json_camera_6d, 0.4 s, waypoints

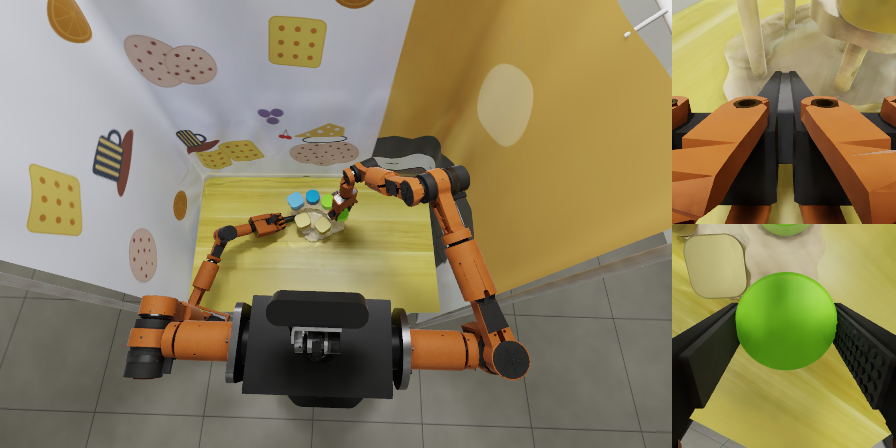R 22 -40 1299, -5 30 95, 79 -57 22, 54. L -184 -24 1452, 74 -20 64, 48 82 -30, 0. Camera 1377, 1 -35 -93
{"right": {"position": [0.022, -0.040, 1.299], "rotation": [-0.615, -0.760, 0.212, 0.787, -0.574, 0.224], "gripper": 0.054}, "left": {"position": [-0.184, -0.024, 1.452], "rotation": [0.465, -0.530, -0.709, 0.484, 0.823, -0.298], "gripper": 0.000}}

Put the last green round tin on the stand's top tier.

{"right": {"position": [0.012, -0.040, 1.321], "rotation": [-0.617, -0.758, 0.212, 0.785, -0.577, 0.226], "gripper": 0.013}, "left": {"position": [-0.184, -0.022, 1.453], "rotation": [0.473, -0.533, -0.701, 0.481, 0.823, -0.302], "gripper": 0.000}}
